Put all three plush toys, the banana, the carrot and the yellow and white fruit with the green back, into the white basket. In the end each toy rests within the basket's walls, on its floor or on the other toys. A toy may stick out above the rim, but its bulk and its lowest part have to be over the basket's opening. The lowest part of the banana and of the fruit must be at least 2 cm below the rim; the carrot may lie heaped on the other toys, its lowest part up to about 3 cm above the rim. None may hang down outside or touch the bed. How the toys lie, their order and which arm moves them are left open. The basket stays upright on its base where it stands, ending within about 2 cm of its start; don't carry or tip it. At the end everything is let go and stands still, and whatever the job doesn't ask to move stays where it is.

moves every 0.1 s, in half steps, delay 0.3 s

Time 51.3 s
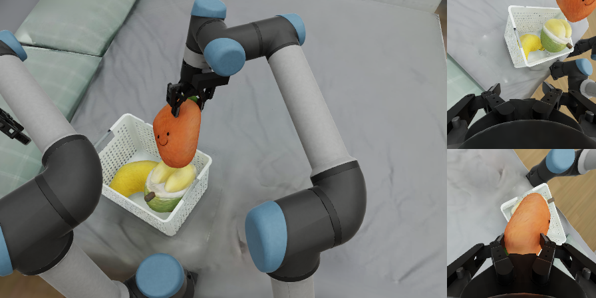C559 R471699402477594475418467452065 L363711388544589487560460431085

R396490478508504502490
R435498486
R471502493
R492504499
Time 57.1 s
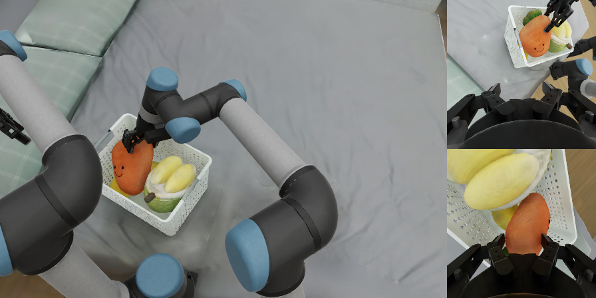C559 R437740397466593487420464452078 L363711388544589487560460431085

hold
hold
hold
hold
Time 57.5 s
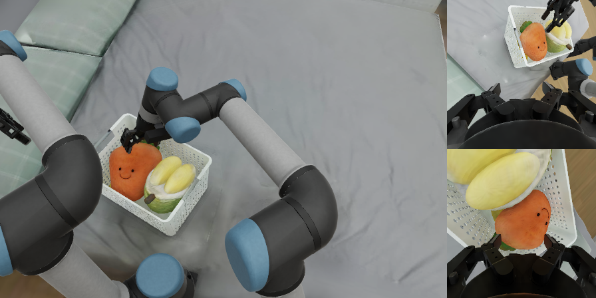C559 R437740397466593487420464452085 L363711388544589487560460431085

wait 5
R505482504
R520436515
R541382523
R555348526
R557352518
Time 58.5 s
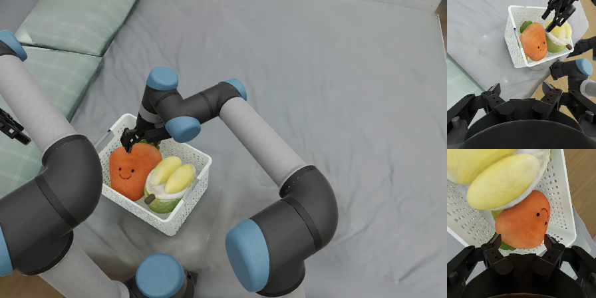C559 R438738397466593487420464452085 L363711388544589487560460431085

R543390509
R522444503
R506484502
hold
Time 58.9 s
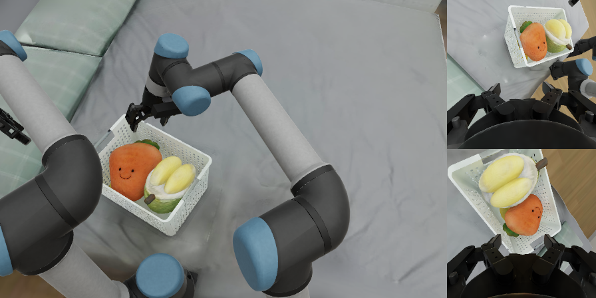C559 R447714401466593487420464452085 L363711388544589487560460431085

hold
hold
hold
hold
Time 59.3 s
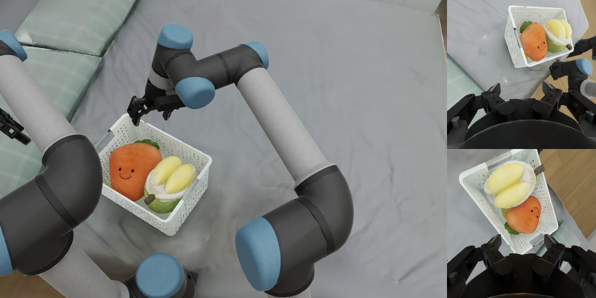C559 R448710401466593487420464452085 L363711388544589487560460431085

hold
hold
hold
hold
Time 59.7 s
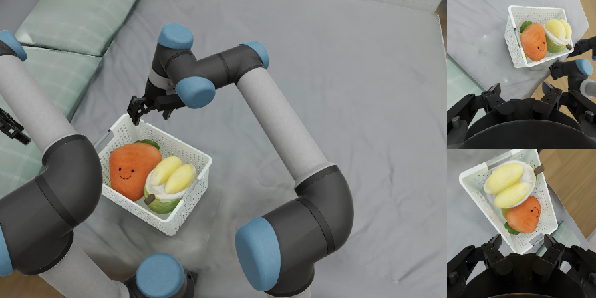C559 R448709401466593487420464452085 L363711388544589487560460431085

hold
hold
hold
hold
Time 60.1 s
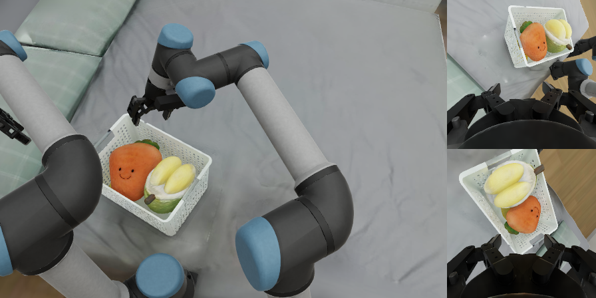C559 R448709401466593487420464452085 L363711388544589487560460431085

hold
